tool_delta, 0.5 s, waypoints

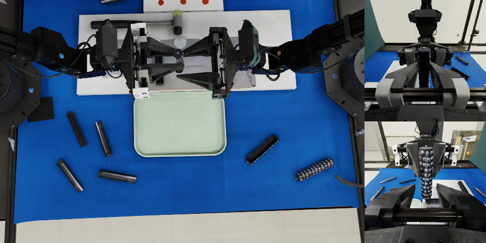R 2 754 268, -100 2 -4, -4 0 100, 41. L -13 721 269, 100 1 5, 5 -1 -100, 18. Camera 925, 0 98 19, 100 0 0

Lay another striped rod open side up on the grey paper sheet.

R491481446506493503501 L484494479502488488486
